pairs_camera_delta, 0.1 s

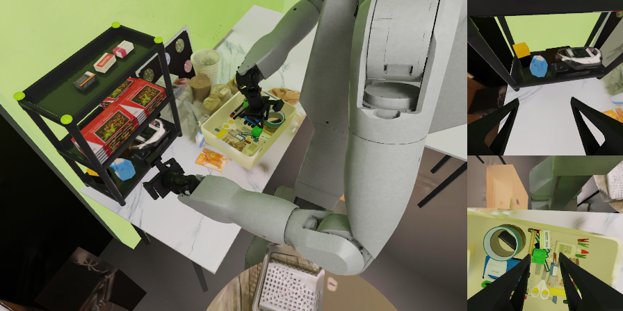R 116 -132 1189, 34 67 66, -45 73 -51, 47. L -266 67 1022, -68 -14 72, 61 -65 45, 89. Camera 1022, 0 -58 -82

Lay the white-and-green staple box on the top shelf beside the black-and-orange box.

R: position x=+4 y=+7 z=+6 rotation rx=-0.1 ry=-0.5 rz=-0.8 grip=+1 | L: position x=+0 y=+0 z=+0 rotation rx=+0.0 ry=+0.1 rz=+0.1 grip=+1
